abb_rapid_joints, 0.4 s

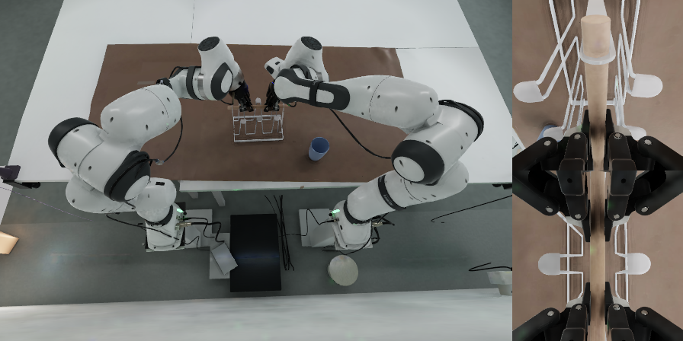R joints 23 -10 13 -131 24 133 -68, 388 -33 176, -2 35 -94, 100 4 -1, 15. L joints -1 -16 -41 -131 -33 129 -110, 385 35 181, 1 -35 -93, 100 3 0, 15. Camera -239 26 1065, 36 -1 -93, -1 -100 1
T_ROB_R: MoveAbsJ [23.0,-9.6,13.4,-130.8,23.8,133.0,-68.0], vmax, fine, tool0;
T_ROB_R: g_MoveTo 15.3;
T_ROB_L: MoveAbsJ [-0.6,-15.6,-40.6,-130.8,-33.4,129.1,-110.4], vmax, fine, tool0;
T_ROB_L: g_MoveTo 15.0;

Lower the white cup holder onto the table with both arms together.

T_ROB_R: MoveAbsJ [22.9,-8.7,13.5,-131.8,23.5,135.0,-68.4], vmax, fine, tool0;
T_ROB_R: g_MoveTo 0.5;
T_ROB_L: MoveAbsJ [-0.8,-14.3,-40.8,-132.0,-34.3,131.2,-109.3], vmax, fine, tool0;
T_ROB_L: g_MoveTo 0.0;
